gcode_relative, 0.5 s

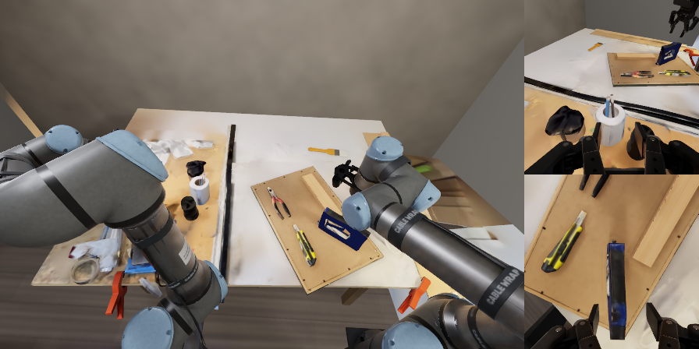R 395 -248 185, 5 -3 -100, 83 -55 5, 61. L 516 445 229, 25 -80 -54, -94 -34 8, 46. Camera -86 56 899, 66 1 -75, 5 -100 3

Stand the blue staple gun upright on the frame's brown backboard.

T1 G91 G1 X-10.9 Y-38.9 Z58.7 A0.0 B0.0 C0.0 S60.9
T2 G91 G1 X0.0 Y0.0 Z0.0 A0.0 B0.0 C0.0 S45.5
